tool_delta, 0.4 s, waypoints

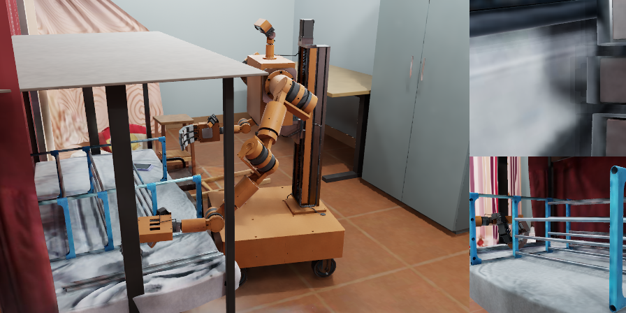R -180 747 2458, 23 -12 -97, 56 -80 23, 114, tips -131 -31 146, -225 -161 109, -204 -194 105, -174 -219 94. L -343 930 1509, 6 97 24, -57 23 -79, 35, tips -135 62 127, -130 103 125, -106 129 125, -81 152 111. Base. Camera 964, 0 34 94, 100 0 0

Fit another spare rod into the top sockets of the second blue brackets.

R500500500500500500499t499499500i500500500m500500500r500500500 L503491503499501500499t500500500i501500500m500500500r499500500 B500500499
